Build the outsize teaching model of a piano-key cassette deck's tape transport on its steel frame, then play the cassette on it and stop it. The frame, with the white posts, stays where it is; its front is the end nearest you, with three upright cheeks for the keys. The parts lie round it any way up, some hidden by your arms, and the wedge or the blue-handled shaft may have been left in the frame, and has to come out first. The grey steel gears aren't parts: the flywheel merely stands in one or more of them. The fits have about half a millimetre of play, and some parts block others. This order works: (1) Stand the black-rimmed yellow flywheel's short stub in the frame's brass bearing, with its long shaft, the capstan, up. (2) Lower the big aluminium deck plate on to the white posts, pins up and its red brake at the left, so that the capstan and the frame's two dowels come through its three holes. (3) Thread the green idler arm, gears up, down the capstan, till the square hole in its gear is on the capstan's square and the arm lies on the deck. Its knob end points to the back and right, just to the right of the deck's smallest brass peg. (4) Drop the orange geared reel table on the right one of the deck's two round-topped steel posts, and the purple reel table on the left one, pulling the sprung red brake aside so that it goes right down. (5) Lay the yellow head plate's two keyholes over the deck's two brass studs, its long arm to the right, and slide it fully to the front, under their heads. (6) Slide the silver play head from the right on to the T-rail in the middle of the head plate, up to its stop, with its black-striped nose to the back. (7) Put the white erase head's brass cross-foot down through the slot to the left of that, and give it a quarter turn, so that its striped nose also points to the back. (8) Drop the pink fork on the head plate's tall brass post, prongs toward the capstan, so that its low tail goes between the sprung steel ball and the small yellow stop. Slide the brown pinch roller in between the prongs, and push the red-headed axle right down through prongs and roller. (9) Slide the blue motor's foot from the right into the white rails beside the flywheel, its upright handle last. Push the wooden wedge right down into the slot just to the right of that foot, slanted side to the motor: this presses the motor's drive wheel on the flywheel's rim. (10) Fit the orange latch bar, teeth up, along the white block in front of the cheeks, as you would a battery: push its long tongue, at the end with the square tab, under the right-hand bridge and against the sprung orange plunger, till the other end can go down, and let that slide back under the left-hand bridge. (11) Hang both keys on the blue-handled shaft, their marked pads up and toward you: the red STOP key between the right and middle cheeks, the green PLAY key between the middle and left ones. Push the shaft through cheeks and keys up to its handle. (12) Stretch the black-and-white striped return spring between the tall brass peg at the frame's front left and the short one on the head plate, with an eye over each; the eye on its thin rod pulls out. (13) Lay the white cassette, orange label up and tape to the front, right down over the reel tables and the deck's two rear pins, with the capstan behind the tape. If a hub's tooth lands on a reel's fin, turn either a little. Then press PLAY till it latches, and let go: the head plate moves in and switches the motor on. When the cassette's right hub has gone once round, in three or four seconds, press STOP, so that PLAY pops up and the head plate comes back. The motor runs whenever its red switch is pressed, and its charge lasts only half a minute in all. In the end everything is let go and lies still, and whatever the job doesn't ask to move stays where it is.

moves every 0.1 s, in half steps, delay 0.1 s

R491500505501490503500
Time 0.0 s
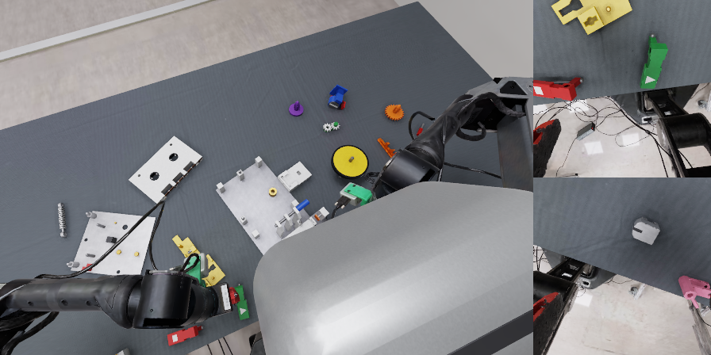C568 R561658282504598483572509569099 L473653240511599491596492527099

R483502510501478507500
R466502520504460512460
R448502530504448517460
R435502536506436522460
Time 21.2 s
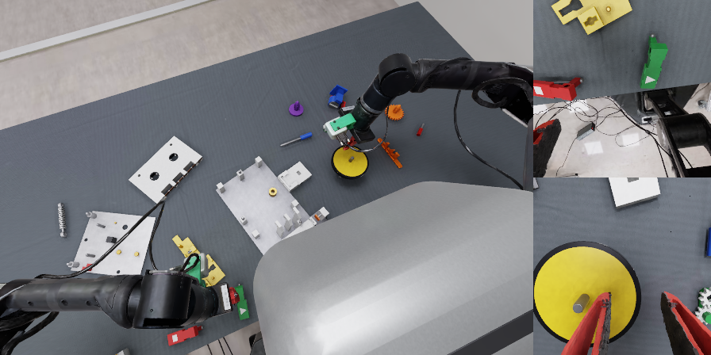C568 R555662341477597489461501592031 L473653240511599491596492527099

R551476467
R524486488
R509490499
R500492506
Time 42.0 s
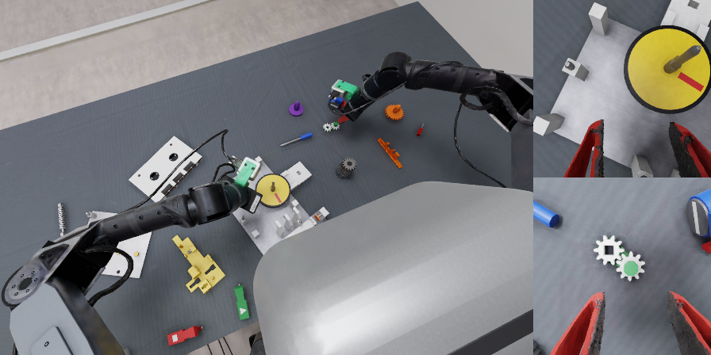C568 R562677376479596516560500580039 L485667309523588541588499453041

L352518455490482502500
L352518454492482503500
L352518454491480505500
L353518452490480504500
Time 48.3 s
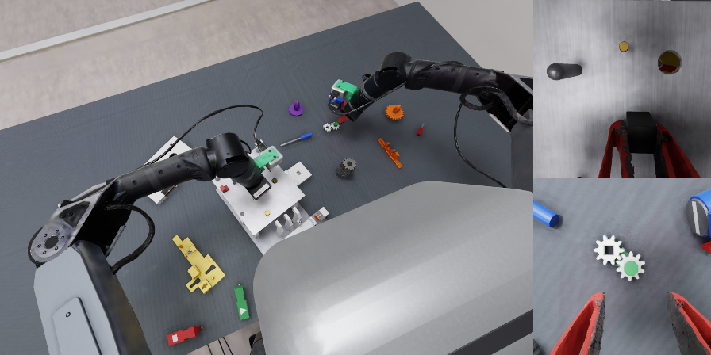C568 R562677376479596516560500580039 L494664313521597514562498422016

L493488506
L495488507
L496488505
L496488505
L494490504
L497494503
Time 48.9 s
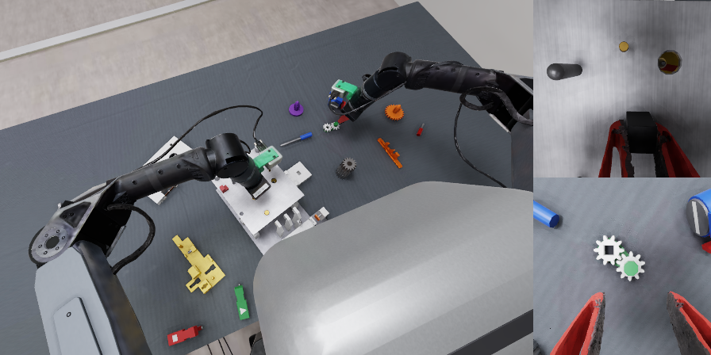C568 R562677376479596516560500580039 L494664314520597515562499422016

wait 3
L498506499
L498514499
L501518498
L501518498
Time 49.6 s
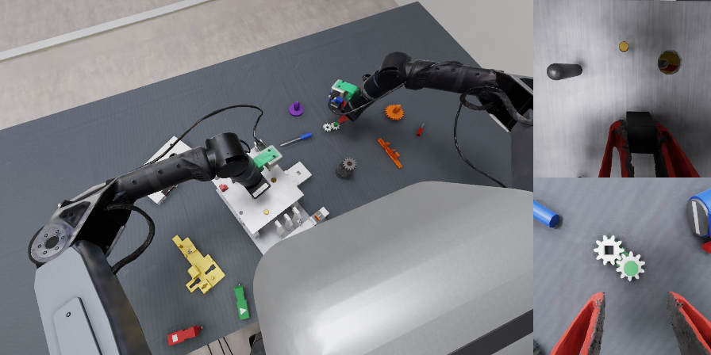C568 R562677376479596516560500580039 L494664314520597515562500421016

L501518498
L500520500
L501522498
L501524498
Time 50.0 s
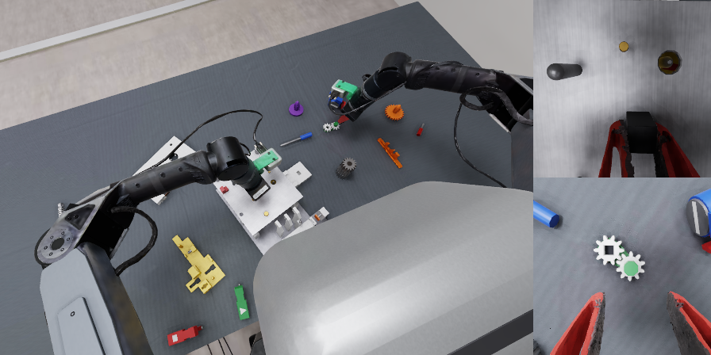C568 R562677376479596516560500580039 L494667314520597515562500421016

L502524501
L503524499
L503522499
L504522500
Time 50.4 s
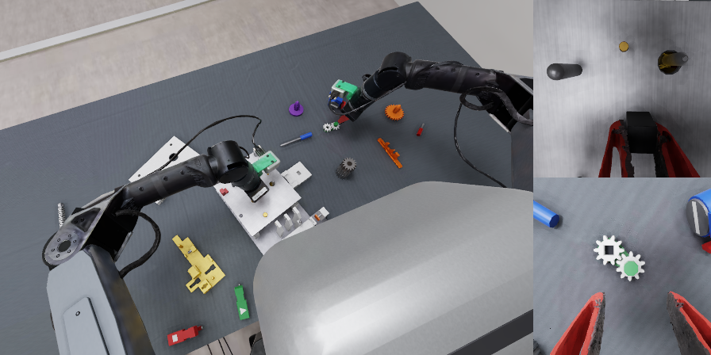C568 R562677376479596516560500580039 L493671314519597515562500422016

L504522500
L504522500
L504520500
L504518500
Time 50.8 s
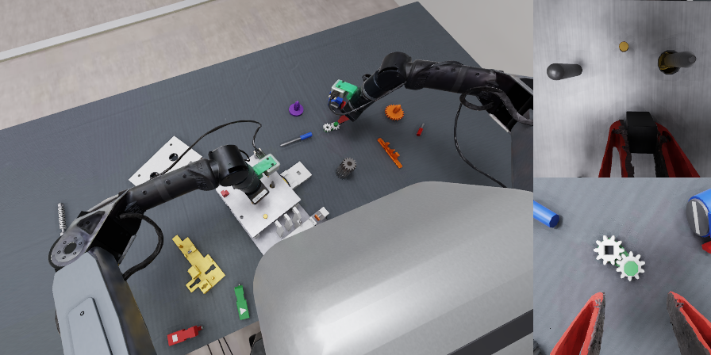C568 R562677376479596516560500580039 L493675314520597515562499422016

L505518498
L505518498
L505522498
L504528495
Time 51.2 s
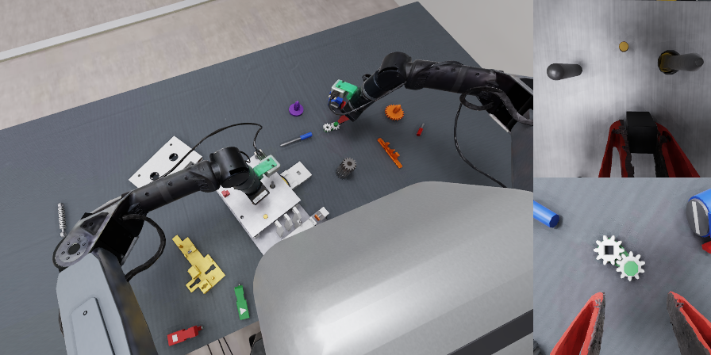C568 R562677376479596516560500580039 L493677314520597516561500421016

L502520496
L502508496
L502504496
L502504496
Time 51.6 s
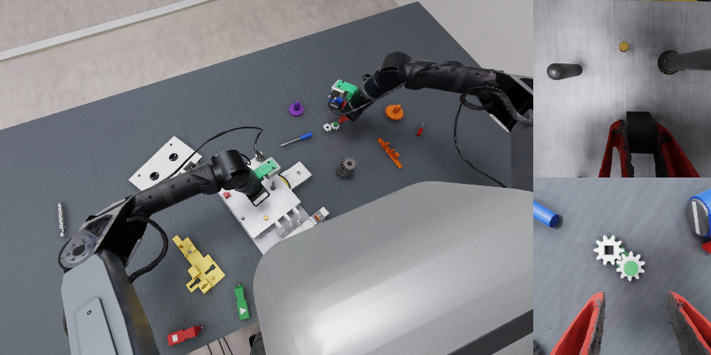C568 R562677376479596516560500580039 L494679314520597516561500421016

L501504498
L501504498
L502504496
L502504496
L501504498
L501504498
L501504498
L501504498
hold
L501502498500502500514
L500502500500502500514
L501502498500502500512
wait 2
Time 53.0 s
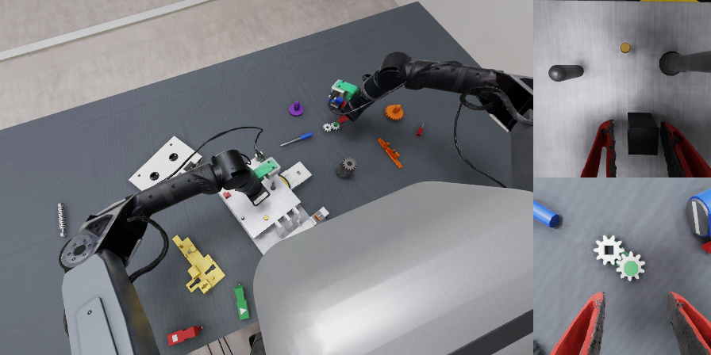C568 R562677376479596516560500580039 L494679315520597516561500421029

hold
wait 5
R497514501498500499492 L496486498
R494530504498502499492 L492472494500498500500
R490542504 L483454493
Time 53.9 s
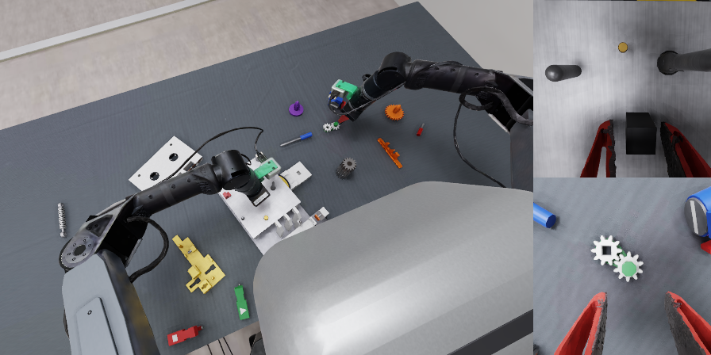C568 R562678377480597516561500579034 L494679314520597516561500421029

R487548501 L480444492
R487542501 L469448476
R489538500 L460456460500496500500
R490528502 L441480434500494500524
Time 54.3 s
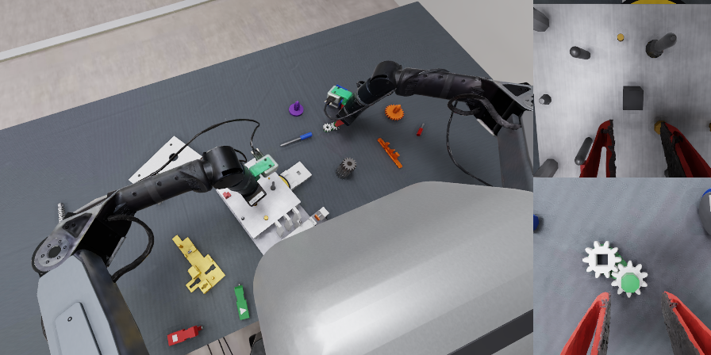C568 R561685378480597516562500579032 L491669310520597516561500421029

R491522501 L425500419500494500525
R494512500 L412516405499492502514
R496504500 L408526399499490502500
R497500501500500500468 L409528395500492500500
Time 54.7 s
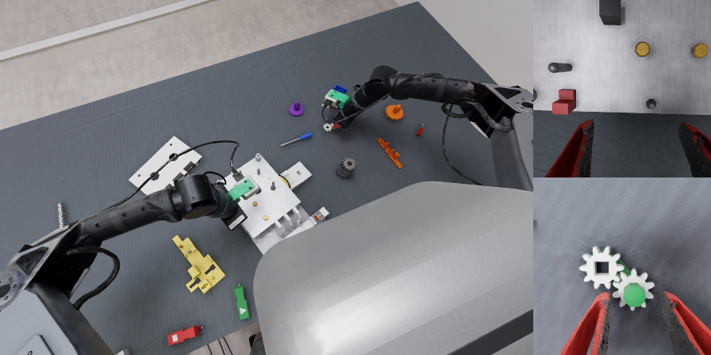C568 R560689378480597515562500579032 L478669294520597517562500422053

R497500501500500500468 L410526393500492500500
R497500501500500500482 L408524394499492502500
R497500501502500501488 L409526395499492502500
R497500501500500500488 L415524402500492500500
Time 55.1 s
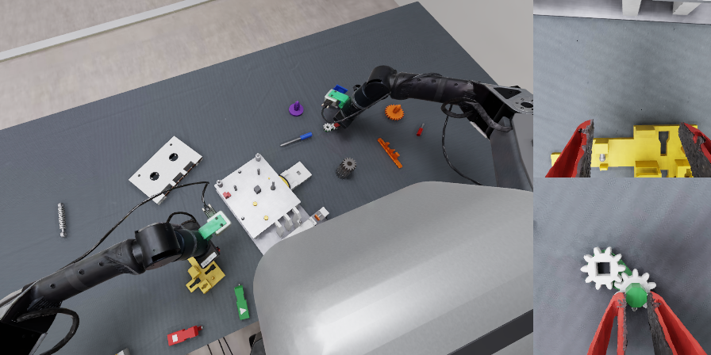C568 R560689378480597515562500579013 L463674274520597517564501424053

R498500499500500500488 L421522404500492500500
L439514429499492502500
L454510448499492502500
L479504478
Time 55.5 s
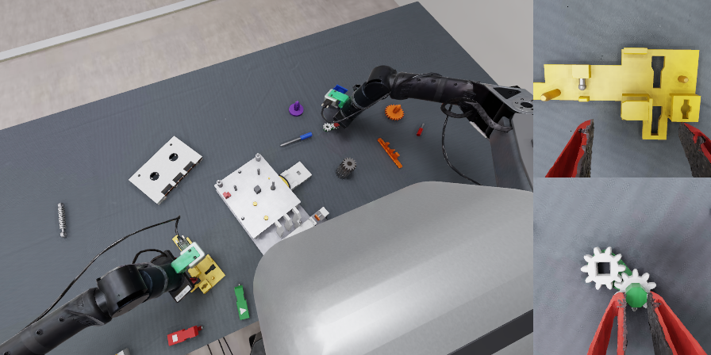C568 R560689378480597516562500579013 L450678258519597518567500426053

L491502490
hold
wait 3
R497486497500498500490
R494470493500496500490
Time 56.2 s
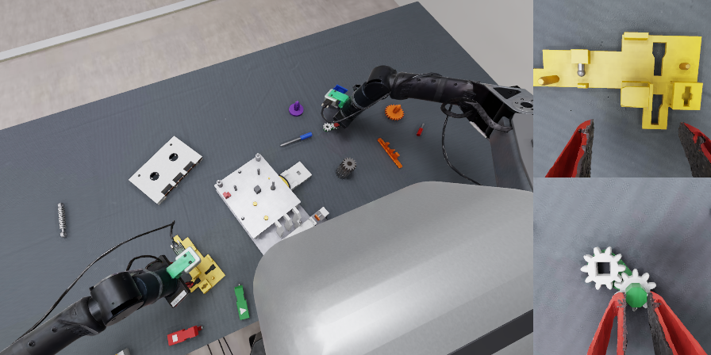C568 R560689378480597516562500579013 L448679257519597518568501427053

R474458474500484500490
R457448463502474501490
R436442441502460501490
R424440427502452501490
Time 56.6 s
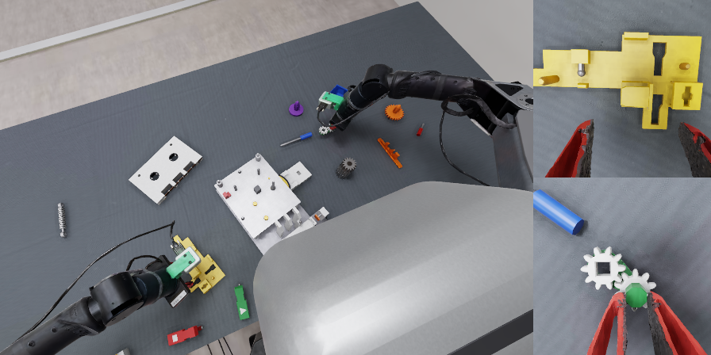C568 R553683371479597512551500586013 L448679257519597518568501427053

R414440421501448503490
R407442418501446503490
R405444415501446503490
R404444414501446503490
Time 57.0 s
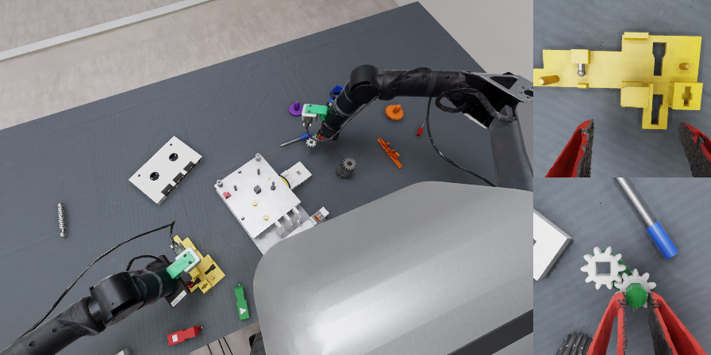C568 R539673355476597504519501598013 L448679257519597518568501427053

R405444415501446503490
R404444414501446503490
R404446412502446501490
R404448412504446502490
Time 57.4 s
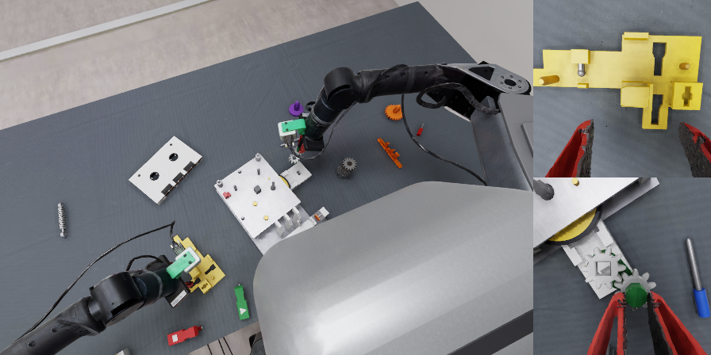C568 R522664338475597494484502599013 L448679257519597518568501427053

R417464424501454503490
R433480437501462503490
R462502462502478501490
R481516483502490501490
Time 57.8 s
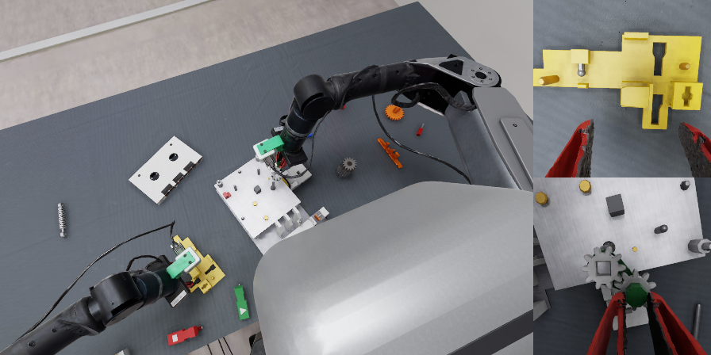C568 R508659324476596488457501590013 L448679257519597518568501427053

R493514497
R500508500
hold
hold
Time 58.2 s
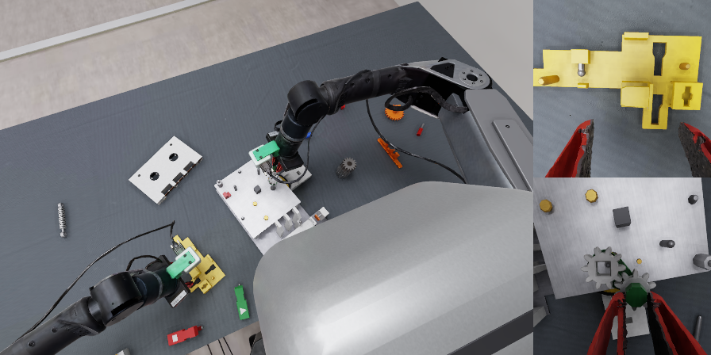C568 R506661323477596488455500589013 L448679257519597518568501427053

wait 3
R501508503
R501516503
R502520501
R503518499
R501516498
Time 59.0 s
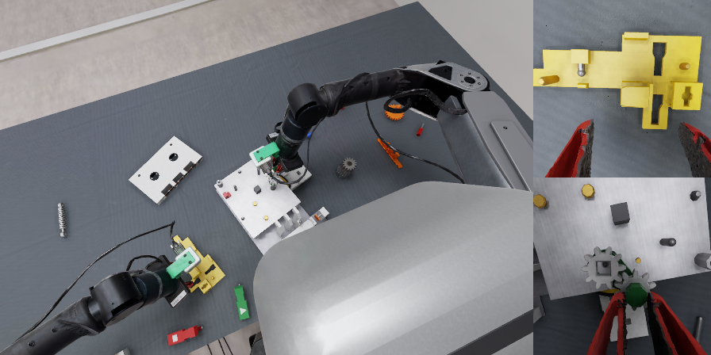C568 R507663323477597488454500589013 L448679257519597518568501427053

R500514500
R500516500
R500518500
R499520497
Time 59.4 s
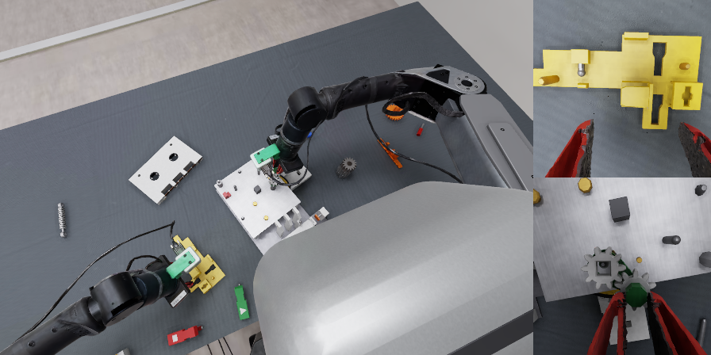C568 R507666324477597488454500589013 L448679257519597518568501427053

R501522498
R501522498
R499522497
R498522499
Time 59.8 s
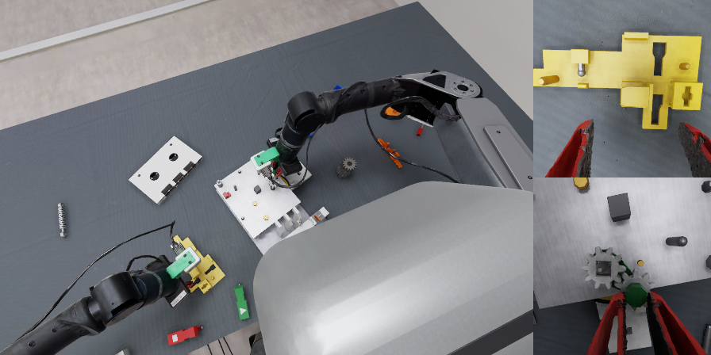C568 R507669324477597488455500589013 L448679257519597518568501427053

R500522500
R501520498
R501516498
R500516500
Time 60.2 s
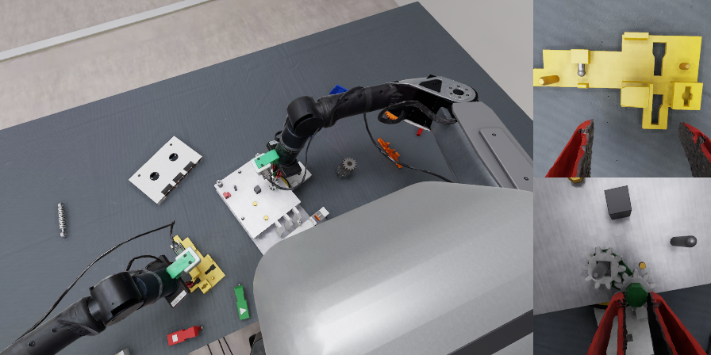C568 R507673324477597488455500589013 L448679257519597518568501427053

R500516500
R501518498
R500520500
R500514500
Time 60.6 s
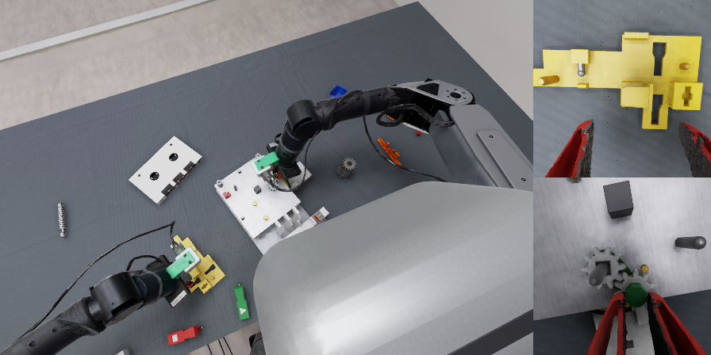C568 R507675323476596488454500589013 L448679257519597518568501427053

R500506500
R500506500
R500506500
R500504500
R500504500
R500504500
R500504500
R500504500498500499514
R500504500498500499514
R500504500500500500511
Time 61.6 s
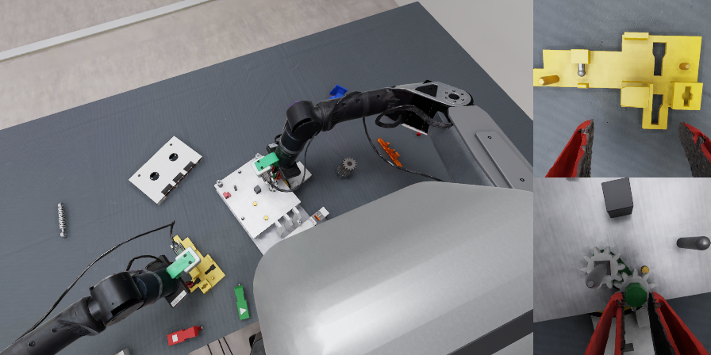C568 R507676324477596488454500589019 L448679257519597518568501427053

hold
hold
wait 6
R504484500
R508468501
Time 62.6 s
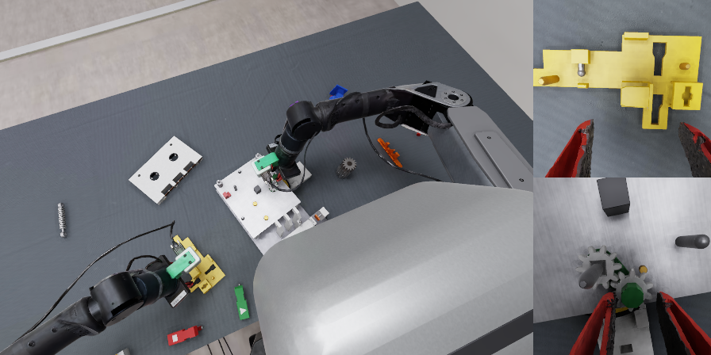C568 R507677324477596488454500589025 L448679257519597518568501427053

R512450507
R516440520
R537454535504516500500
R558472548504528500500
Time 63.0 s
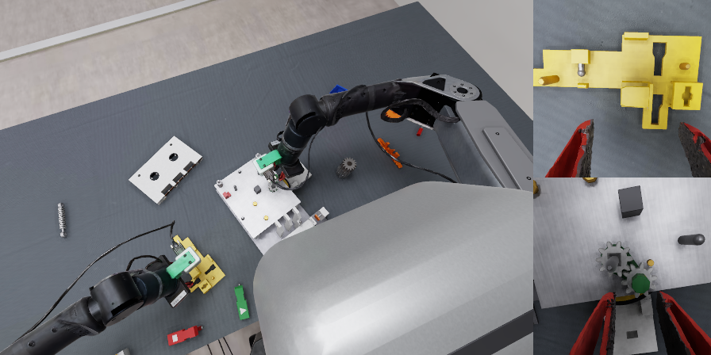C568 R509670323477596487454501589025 L448679257519597518568501427053

R593490567502542501521
R617500583502554501521
R635504593503560499511
R640506591503562499500
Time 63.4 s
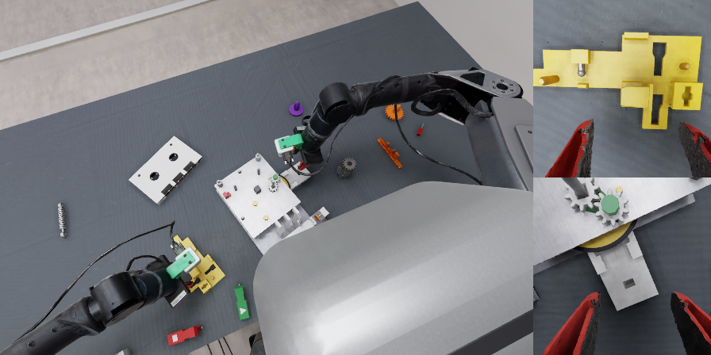C568 R525668334474597495481500598045 L448679257519597518568501427053

R639508586502562501500
R640508585500560500500
R640508585501560498500
R639508586503562499500
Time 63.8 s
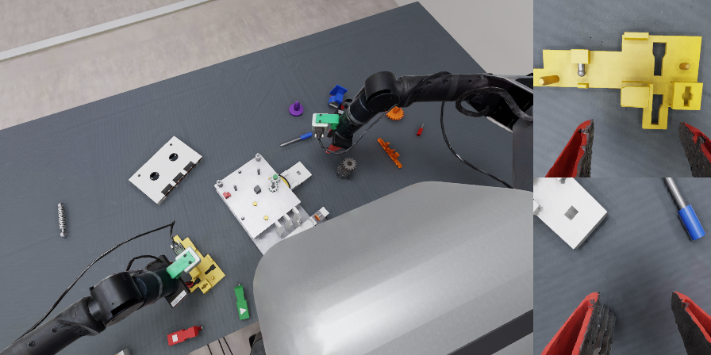C568 R549670349474597505519500598046 L448679257519597518568501427053

R639508586503562499500
R640508585500562500500
R638506586502562501500
R638506584503562499500
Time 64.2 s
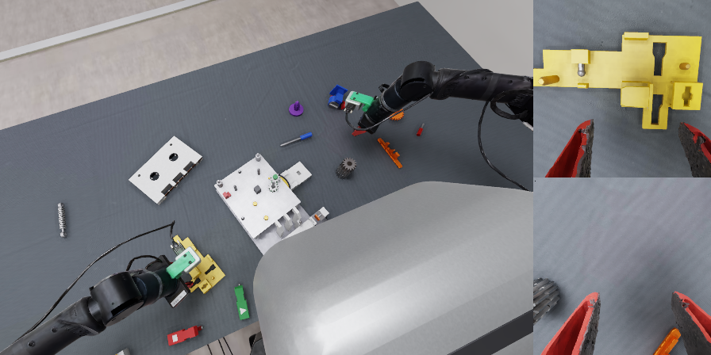C568 R573672364478596515556500583046 L448679257519597518568501427053

R635506580501560498500
R635506580500560500500
R627506575502558501500
R620506570502554501500
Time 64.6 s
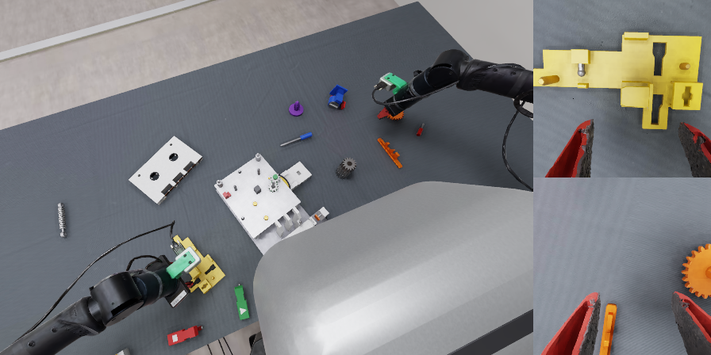C568 R597674380487597522584499555046 L448679257519597518568501427053

R589504552502540501500
R564502538502530501500
R529498519500514500500
R513496510500506500500
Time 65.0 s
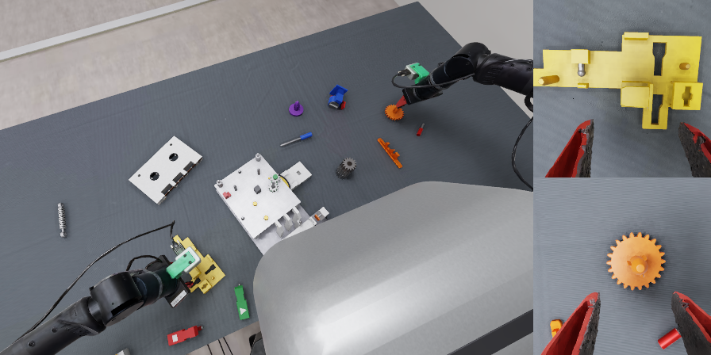C568 R614675388493596525595498533046 L448679257519597518568501427053

R498496506
R498496506
R500496506
R500496504
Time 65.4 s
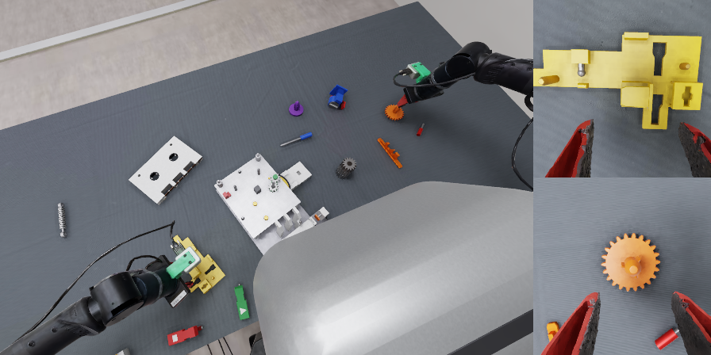C568 R614675389493596525595499532046 L448679257519597518568501427053

R500496504
R499496502
hold
R501502503500488500500
R500504504499476502500
R501510507499460502492
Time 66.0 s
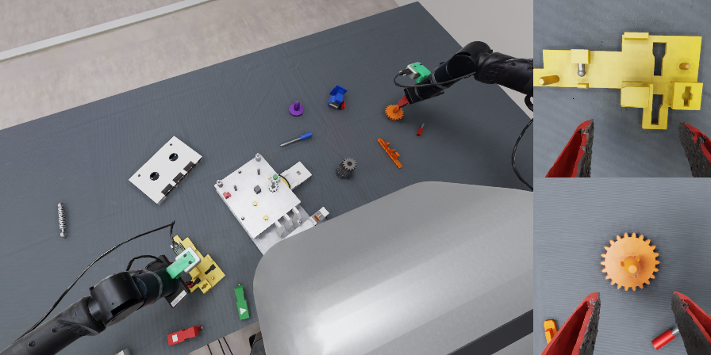C568 R615675389492597524593499537046 L448679257519597518568501427053

R501514509499450502492
R498526510499464502500
R494538510500480500500
R491546507500490500500
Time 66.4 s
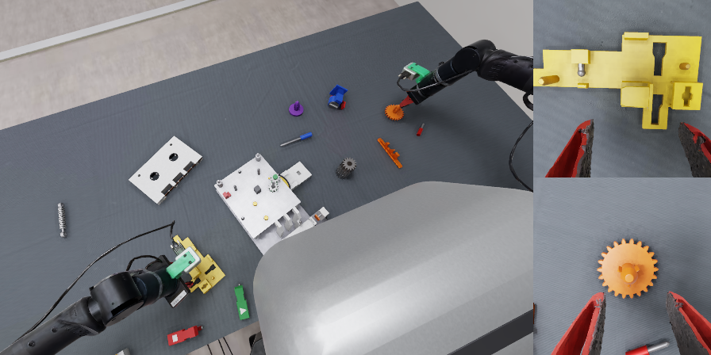C568 R615677391484596521579499561038 L448679257519597518568501427053

R487548505
R490540502
R491532501
R494518500
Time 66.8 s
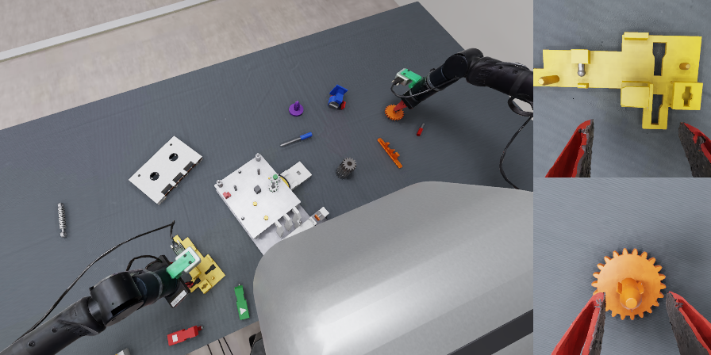C568 R614684393483596521577499563038 L448679257519597518568501427053

R498510499
R500504500500500500461
R501504498500500500461
R501502498500500500476
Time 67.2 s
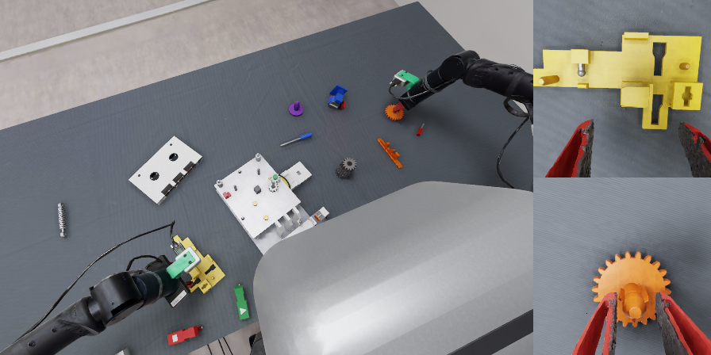C568 R613686393483596521577500563021 L448679257519597518568501427053

R501502498500500500481
R501504498500500500481
R501502498500500500481
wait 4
R498488499
R494474498
R468466484500492500490
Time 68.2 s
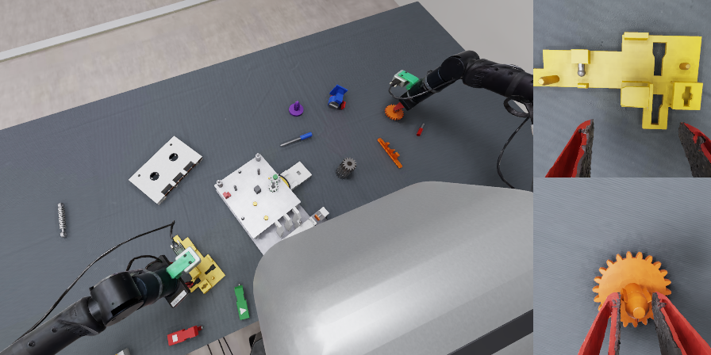C568 R612686392483596521577500564019 L448679257519597518568501427053

R444462474502486501490
R414460462504478502490
R397460451504474500490
R385460443503472499490
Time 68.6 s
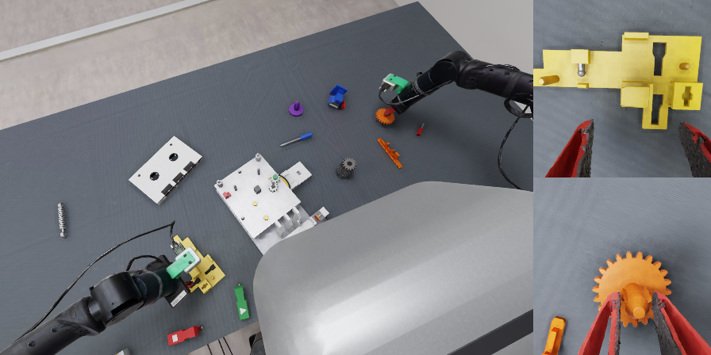C568 R599682385481596518570500571019 L448679257519597518568501427053

R382460444503470499490
R380462445504470500490
R372462444504468502490
R371462442504468502490
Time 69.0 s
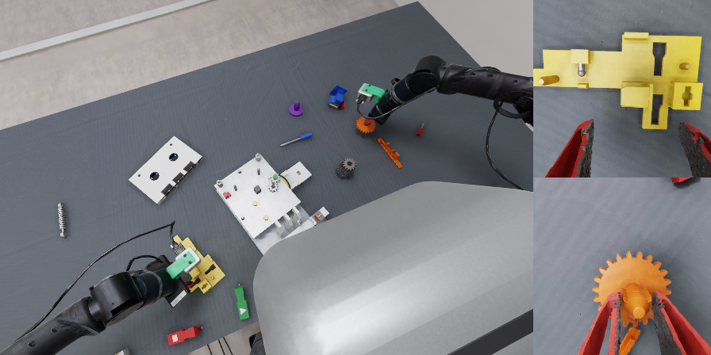C568 R579677372479597515556499583019 L448679257519597518568501427053

R370462443504468502490
R368462443504468502490
R368462443504468500490
R367462440504468500490
